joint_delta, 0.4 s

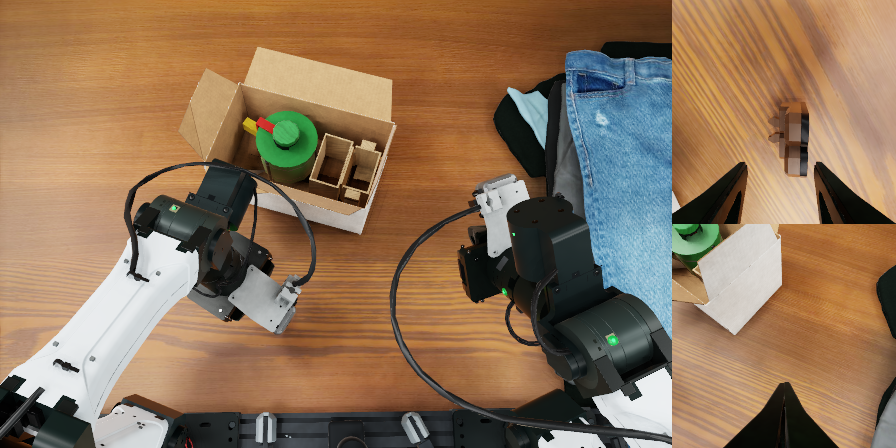R joints 24 50 47 -45 3 4, 241 -155 203, 64 21 -74, 32 -95 1, 0. L joints -22 81 51 -60 14 102, 194 130 88, -7 -23 -97, -84 54 -7, 40. Camera 29 35 866, 32 -3 -95, -1 -100 2

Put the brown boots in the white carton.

R500500500500500500501 L470533447564503468499
